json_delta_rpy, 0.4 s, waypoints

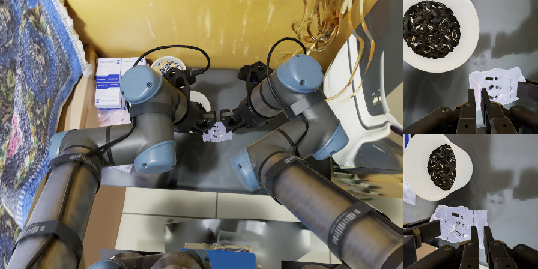R 395 -7 127, -3 38 -93, 12 -92 -38, 8. L 385 66 125, 6 -36 -93, 10 -92 37, 8. Camera 74 31 1014, 32 4 -95, 6 -100 -2

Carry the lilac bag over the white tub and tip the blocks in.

{"right": {"position": {"x": 40.3, "y": 38.3, "z": 10.4}, "rotation": {"roll": 0.3, "pitch": -5.6, "yaw": 0.0}, "grip": 0.01}, "left": {"position": {"x": 40.6, "y": 37.7, "z": 11.7}, "rotation": {"roll": 0.3, "pitch": -5.7, "yaw": -0.1}, "grip": 0.01}}
